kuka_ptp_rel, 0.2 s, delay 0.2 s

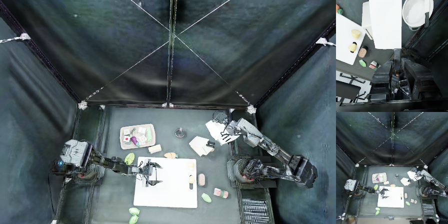R joints -38 -29 23 0 94 19, 122 -310 251, 1 1 -100, 56 -83 0, 14. L joints -7 9 53 -8 -40 5, -38 30 72, -4 -91 -41, 100 -4 -1, 64. Camera -191 22 1252, 42 -2 -91, 2 -100 3

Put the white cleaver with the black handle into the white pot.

R: PTP_REL {A1 -5.92, A2 1.22, A3 0.84, A4 -0.17, A5 -2.01, A6 -7.62}
R: GRIP(7.3)
